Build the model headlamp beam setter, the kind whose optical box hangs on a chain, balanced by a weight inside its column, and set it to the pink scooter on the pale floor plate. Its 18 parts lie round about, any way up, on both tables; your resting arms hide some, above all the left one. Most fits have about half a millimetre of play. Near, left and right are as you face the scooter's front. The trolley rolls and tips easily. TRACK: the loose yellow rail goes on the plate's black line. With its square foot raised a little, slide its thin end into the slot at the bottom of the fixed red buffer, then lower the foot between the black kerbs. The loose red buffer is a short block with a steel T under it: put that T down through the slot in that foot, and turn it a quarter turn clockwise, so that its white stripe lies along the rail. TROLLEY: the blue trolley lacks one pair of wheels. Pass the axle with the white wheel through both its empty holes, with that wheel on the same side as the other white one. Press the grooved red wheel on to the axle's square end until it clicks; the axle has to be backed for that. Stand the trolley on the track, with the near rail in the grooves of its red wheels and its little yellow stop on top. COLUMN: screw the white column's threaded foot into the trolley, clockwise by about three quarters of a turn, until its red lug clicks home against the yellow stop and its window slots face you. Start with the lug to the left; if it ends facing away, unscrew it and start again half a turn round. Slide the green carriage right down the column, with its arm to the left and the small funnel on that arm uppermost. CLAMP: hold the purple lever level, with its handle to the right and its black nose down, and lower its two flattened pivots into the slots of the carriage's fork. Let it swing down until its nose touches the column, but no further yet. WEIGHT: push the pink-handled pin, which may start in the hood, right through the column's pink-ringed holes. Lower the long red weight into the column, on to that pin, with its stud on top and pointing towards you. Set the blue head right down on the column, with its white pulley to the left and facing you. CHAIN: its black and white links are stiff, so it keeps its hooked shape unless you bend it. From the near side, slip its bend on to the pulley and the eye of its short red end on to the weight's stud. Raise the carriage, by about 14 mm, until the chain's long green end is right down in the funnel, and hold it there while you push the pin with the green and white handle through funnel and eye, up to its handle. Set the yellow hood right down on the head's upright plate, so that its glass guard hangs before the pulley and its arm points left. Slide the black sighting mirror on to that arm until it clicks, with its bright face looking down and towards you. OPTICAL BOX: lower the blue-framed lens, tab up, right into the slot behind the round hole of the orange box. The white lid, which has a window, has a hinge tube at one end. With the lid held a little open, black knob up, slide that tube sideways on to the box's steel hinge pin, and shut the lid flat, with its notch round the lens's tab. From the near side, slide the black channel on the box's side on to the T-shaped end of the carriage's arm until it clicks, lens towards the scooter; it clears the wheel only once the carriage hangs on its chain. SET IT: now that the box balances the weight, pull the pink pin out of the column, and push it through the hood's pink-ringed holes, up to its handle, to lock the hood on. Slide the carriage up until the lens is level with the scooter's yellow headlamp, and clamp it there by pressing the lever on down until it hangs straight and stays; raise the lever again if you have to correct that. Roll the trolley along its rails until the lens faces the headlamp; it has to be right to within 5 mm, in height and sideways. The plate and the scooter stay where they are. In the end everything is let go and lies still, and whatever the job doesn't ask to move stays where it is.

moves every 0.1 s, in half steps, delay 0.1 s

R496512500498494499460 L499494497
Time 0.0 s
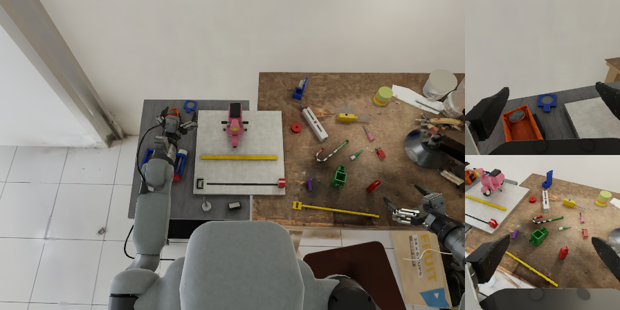C566 R616737330470556577593498537101e609713189 L453775424517526595598500482101e433773262

R492522502498488499460 L499490494
R482556503497474498460 L497472491e466492497
R475582503494464494460e554454535 L495462485e456490495
R468608501492454495469e570452557 L497450479502504504500
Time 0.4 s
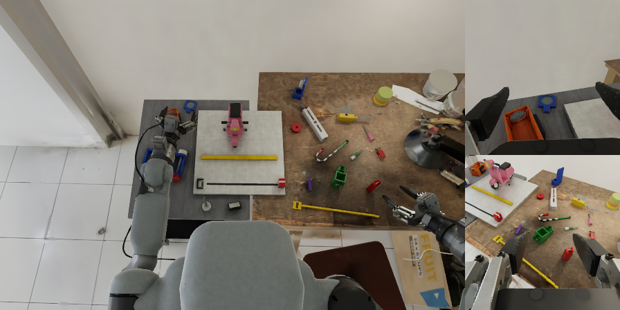C566 R612745331460558571585495552049e615710194 L451771423517526595598500483101e429772261

R465622499490448494481 L500448474501506503500
R467626500490446494494 L485448460500516512500
R466622502490446494500 L477446447501528520500e380454476
R467622503490446494500 L459450431501538532500e340422469
